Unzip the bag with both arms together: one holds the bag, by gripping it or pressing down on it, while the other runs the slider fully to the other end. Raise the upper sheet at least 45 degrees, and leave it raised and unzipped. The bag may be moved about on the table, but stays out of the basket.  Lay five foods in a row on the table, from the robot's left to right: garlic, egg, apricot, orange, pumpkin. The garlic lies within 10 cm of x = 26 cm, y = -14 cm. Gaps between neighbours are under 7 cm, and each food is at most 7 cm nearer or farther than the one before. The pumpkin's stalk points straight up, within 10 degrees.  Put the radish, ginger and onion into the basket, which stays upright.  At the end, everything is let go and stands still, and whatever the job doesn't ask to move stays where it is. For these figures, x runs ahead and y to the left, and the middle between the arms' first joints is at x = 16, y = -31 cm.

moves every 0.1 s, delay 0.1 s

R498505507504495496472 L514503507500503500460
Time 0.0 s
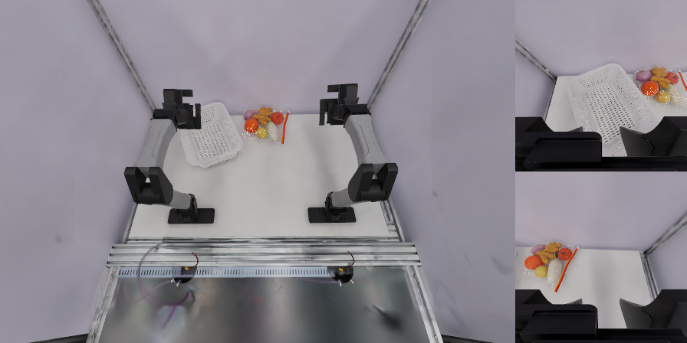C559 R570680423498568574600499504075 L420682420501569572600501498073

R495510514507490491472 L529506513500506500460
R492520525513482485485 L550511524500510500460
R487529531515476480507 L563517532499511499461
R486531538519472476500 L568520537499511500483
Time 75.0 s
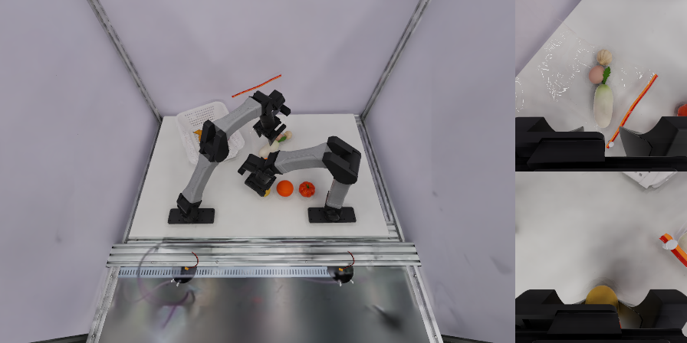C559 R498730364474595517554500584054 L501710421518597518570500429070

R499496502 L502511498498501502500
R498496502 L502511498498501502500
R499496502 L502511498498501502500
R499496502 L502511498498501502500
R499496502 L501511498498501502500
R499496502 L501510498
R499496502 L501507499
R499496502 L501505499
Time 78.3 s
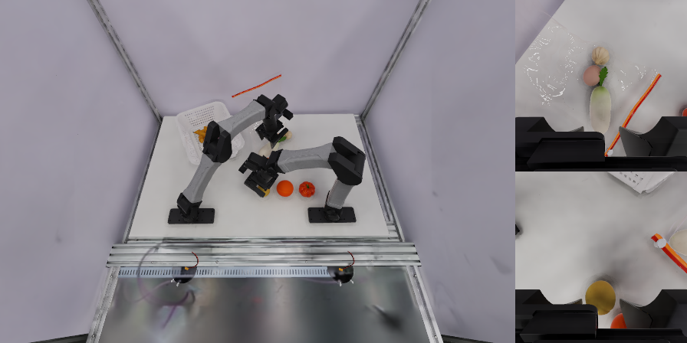C559 R500723364472594519554500584075 L503717420517597516568500427070

R539467496 L508539509
R545482496498500496500 L508533509
R543496497497499494500 L508525509502498498500
R540506495497498492500 L507521508502498498500
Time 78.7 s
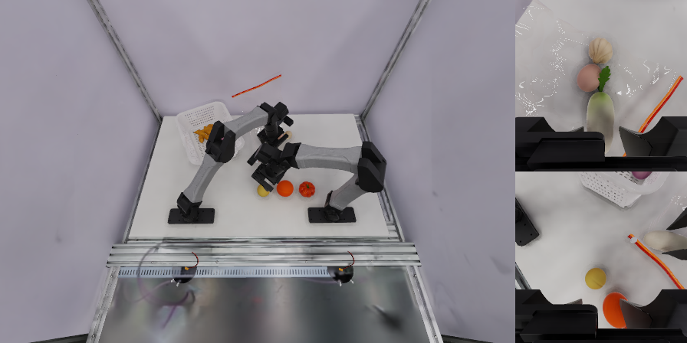C559 R509711364467592522556500583075 L505728422515598515568500427070

R528509494496497492500 L505515506502498498500
R517509495497497494500 L503511504
R510508496497498496500 L501508502500498500460
R508507496497498497500 L501505502500498500460
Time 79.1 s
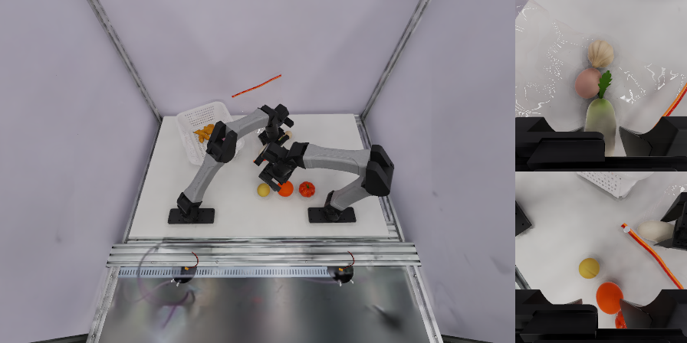C559 R514712364471593521555499583075 L506730423517597516568500427057

R508507496497499497500 L500505501500498500469
R507507497497499497500 L500504501500498500476
R507507497497499497500 L500504501500498500476
R507507497497499497500 L500504501500498500476
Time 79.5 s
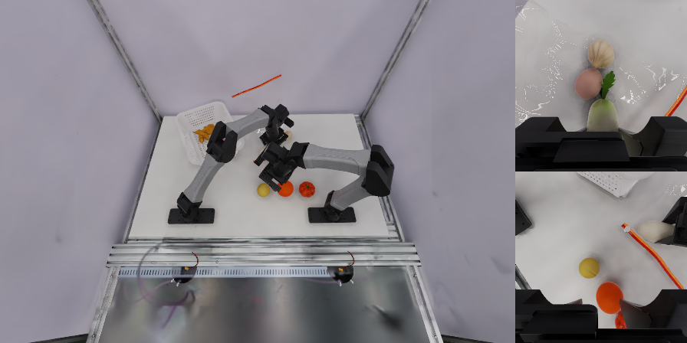C559 R514712363470593521555499583075 L506731423517597516568500427051

R507507497497499497500 L500504501
R507507497497499496500 L500504501
R507507497498499496500 L500504501
R507507497498499497500 L500504501
R506507498498499497500 L499488501502498498490
R505506498498499497500 L498472501503498496490
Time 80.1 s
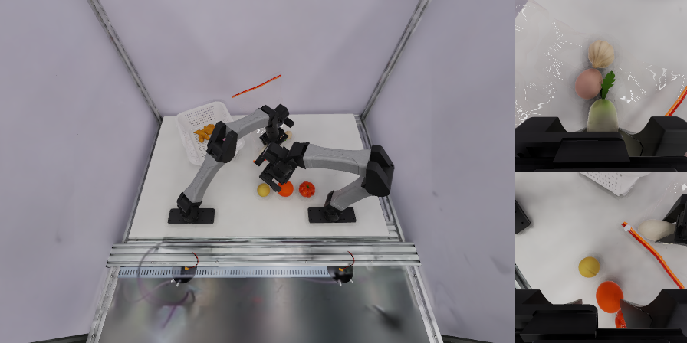C559 R515712363471594520555499583075 L506731423517597516569500428051

R504505498498499498500 L496448500505499494490
R504505498 L494425500508499492490
R504505498 L491405499510500491490
R504505499 L490395501511500489490
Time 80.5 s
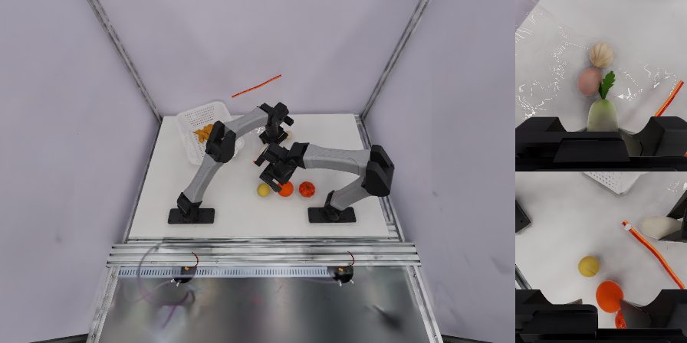C559 R515712363471594520555499583075 L505722422518597518569500428051

R504505499 L476404501510503491490
R504505499 L459422499506505494490
R504504508498506498500 L431450495501510501490
R504503518497512499500 L413471494497514505490
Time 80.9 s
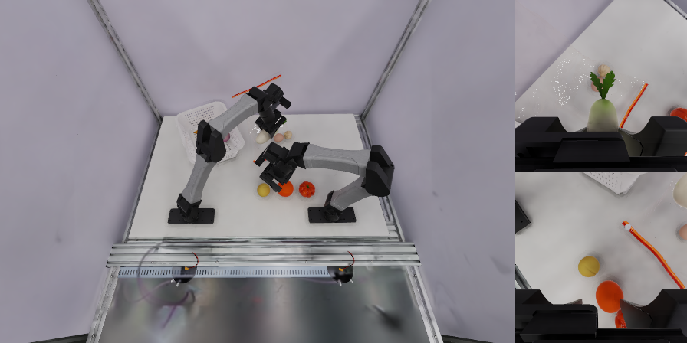C559 R515712364471594520556499583075 L499698424528592526568500427051

R504501534495524500500 L403485492496518507490
R501498544494532502500 L404487493496521506490
R496494552494537504500 L413488493498522504490
R494492554495539505500 L420487493499523503490
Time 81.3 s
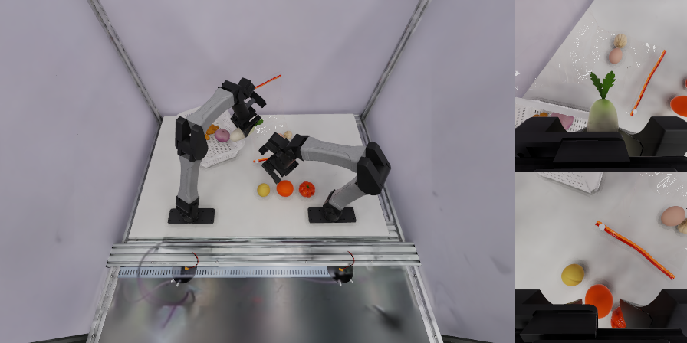C559 R518713377478595523578502563075 L467698424522596515560499420051

R494493553494540505500 L436494491500521502490
R496494552493542505500 L449501491501519501490
R498495553493543505500 L463509491501516500490
R498496553493543505500 L472514495503513499490
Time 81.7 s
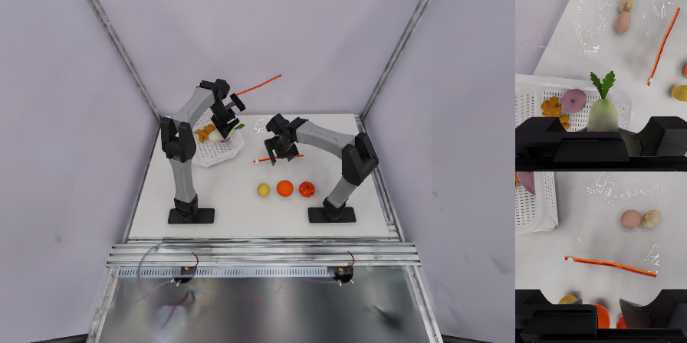C559 R517710395484595527596509525074 L447703422520598506549495413051

R498496553493543504500 L479519500505510498490
R498497552493543504500 L483522503507508498490
R500497553492544503500 L485525506508506497490
R502498552492545503500 L488527509509504497490
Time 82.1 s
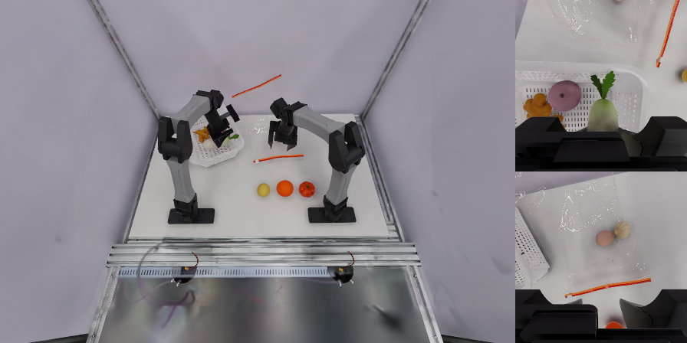C559 R516708413490596527597515483074 L441715419520598500544492410051

R503499552492545503500 L489527510510504497490
R504500549492545503500 L490527512510503497490
R504502544491542502500 L492521512510503497490
R504503540491539501500 L494515513509503497490
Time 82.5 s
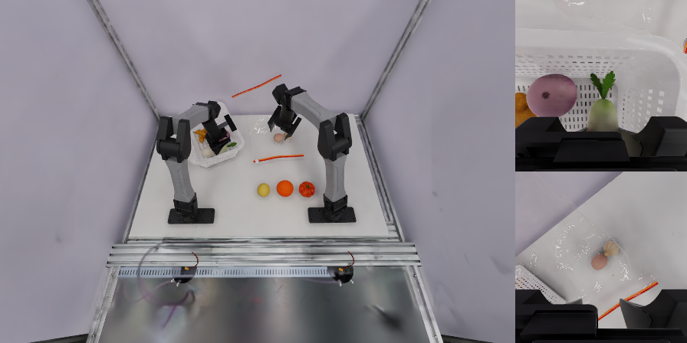C559 R516706431496597525580518443074 L437727418520598502543493410051

R504511528490530499500 L498506512508503497490
R505518517489523497500 L499500510507502498490
R506526505487515495500 L500497506505502498490
R506528500487509494500 L499497503503502499490
